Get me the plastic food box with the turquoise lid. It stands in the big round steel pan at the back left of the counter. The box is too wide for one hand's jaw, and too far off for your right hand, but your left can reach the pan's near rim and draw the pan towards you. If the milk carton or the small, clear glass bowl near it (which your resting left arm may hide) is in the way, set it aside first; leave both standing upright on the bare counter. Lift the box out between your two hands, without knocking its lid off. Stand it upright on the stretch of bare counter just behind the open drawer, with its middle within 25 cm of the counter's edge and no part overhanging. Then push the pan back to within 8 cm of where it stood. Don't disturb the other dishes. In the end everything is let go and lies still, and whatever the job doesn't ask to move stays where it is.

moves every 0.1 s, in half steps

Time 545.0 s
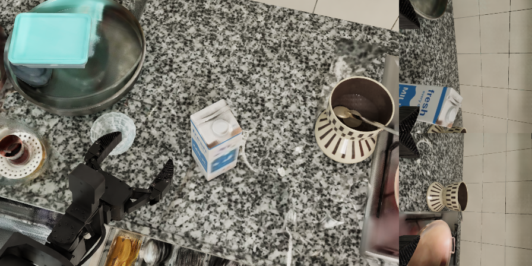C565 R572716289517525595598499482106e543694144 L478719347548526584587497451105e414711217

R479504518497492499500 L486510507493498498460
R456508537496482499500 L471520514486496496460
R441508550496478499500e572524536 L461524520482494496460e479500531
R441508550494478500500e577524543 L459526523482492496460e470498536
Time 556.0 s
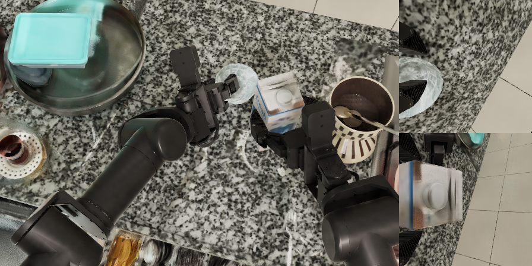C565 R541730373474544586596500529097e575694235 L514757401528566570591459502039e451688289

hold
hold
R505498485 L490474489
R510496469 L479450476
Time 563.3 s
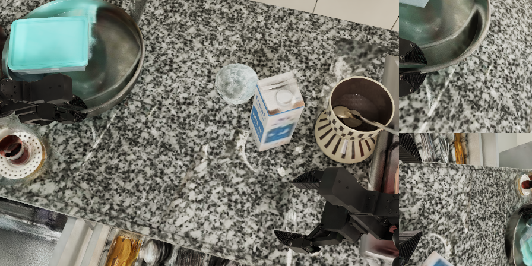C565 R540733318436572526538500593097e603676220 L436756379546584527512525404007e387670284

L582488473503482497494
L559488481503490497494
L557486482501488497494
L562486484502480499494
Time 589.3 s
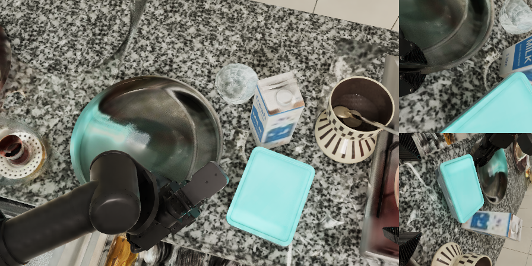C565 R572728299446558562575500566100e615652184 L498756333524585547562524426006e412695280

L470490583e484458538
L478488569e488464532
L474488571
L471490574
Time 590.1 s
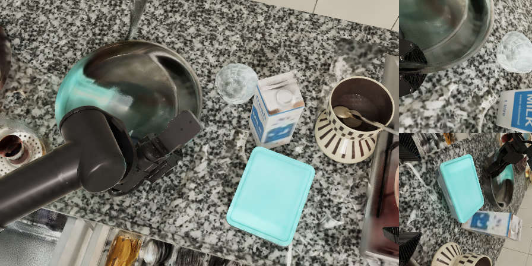C565 R572728299446558562575500566100e615652184 L486756359524585548563524426006e407683289

L466490565
L465490570
L464488566
L461488563
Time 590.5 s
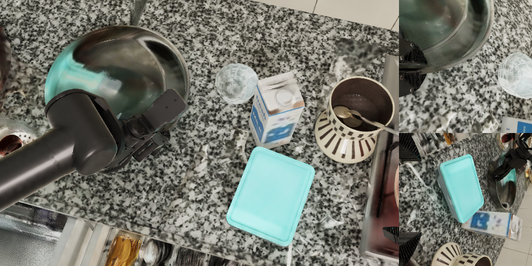C565 R572728299446558562575500566100e615652184 L479756369524585548563524426007e406679292

L459488565
L462488562
L460490561
L461490558
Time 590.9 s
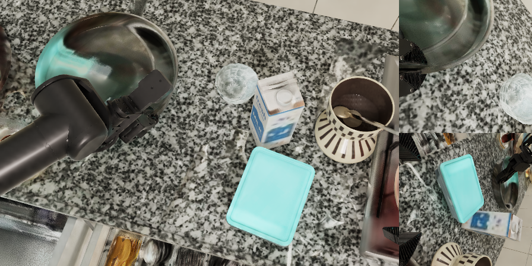C565 R572728299446558562575500566100e615652184 L472756379524585548563524426006e406675294

L460488554
L475490536
L482492532
L482494532
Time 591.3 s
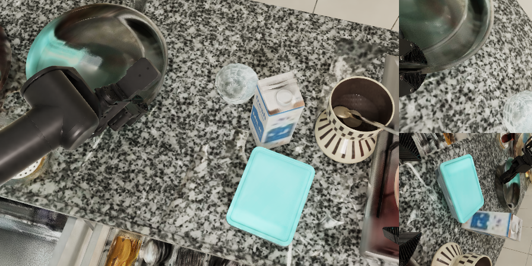C565 R572728299446558562575500566100e615652184 L467756385524585548563524426006e406673295

L481494530
L487494524
L490494520
L490496519
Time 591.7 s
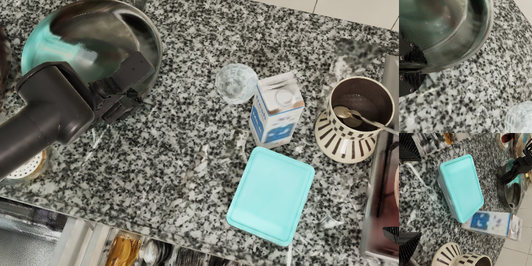C565 R572728299446558562575500566100e615652184 L463756389524584549563525427007e406673295

L490496519
L489498517
L489498517
L493498511
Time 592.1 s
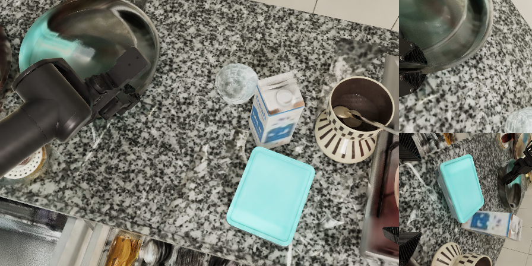C565 R572728299446558562575500566100e615652184 L462756391524584549563525427007e407672296

L496498506
L498498505
L498498505
L497498503
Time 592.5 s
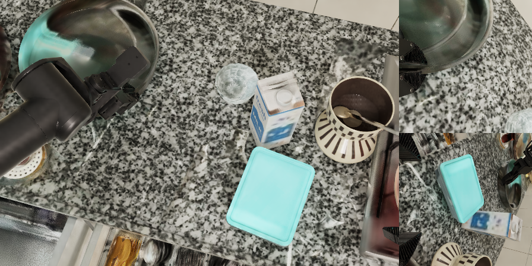C565 R572728299446558562575500566100e615652184 L461756392524584549563525427007e407672296

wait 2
L499498503503500501540
L501496502503500501540
L505494496499500498540
L506494494497500499540
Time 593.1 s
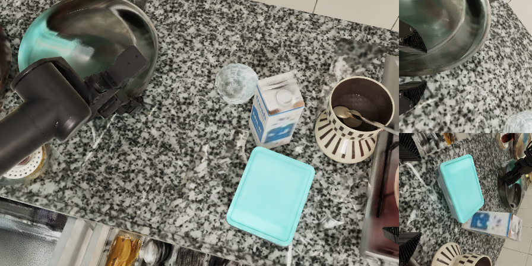C565 R572728299446558562575500566100e615652184 L461755393523583551563527427042e406672296

L507476489497500499540
L512456485497500499540
L512432481499500498533
L510420475499500498520
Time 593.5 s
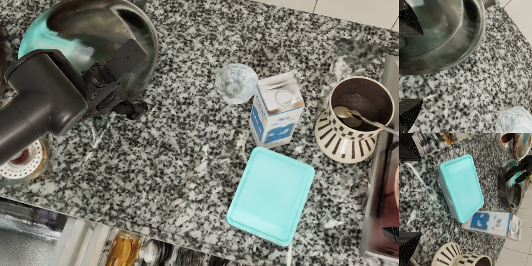C565 R572728299446558562575500566100e615652184 L462747390523584550564526427090e404669296

L503414471499502498510
L499414466
L496430470
L500444475
